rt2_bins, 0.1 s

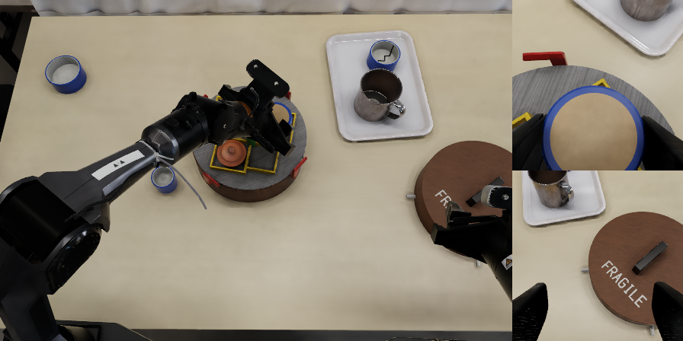R 198 -315 240, 70 -8 -71, -9 -100 2, 75. L 404 -24 122, 45 -43 -78, -70 -71 -1, 65. Camera 8 -16 849, 37 3 -93, 3 -100 -1

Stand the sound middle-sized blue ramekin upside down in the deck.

0 128 128 128 128 128 128 65 129 129 126 128 130 129 117
